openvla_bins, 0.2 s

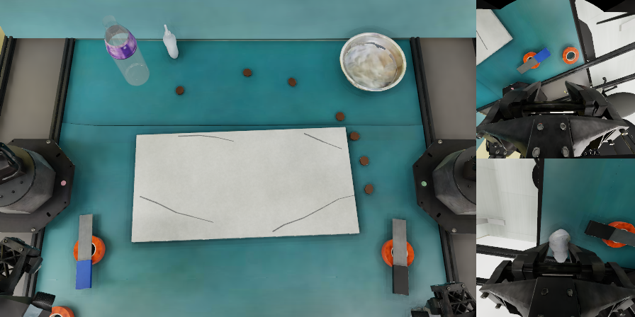R 373 318 695, -12 32 94, -15 -94 31, 43. L -364 217 615, 0 30 95, -43 86 -27, 61. Camera 792, -1 -29 -96

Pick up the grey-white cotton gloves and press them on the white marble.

128 128 128 128 128 127 0 128 128 128 128 128 128 255
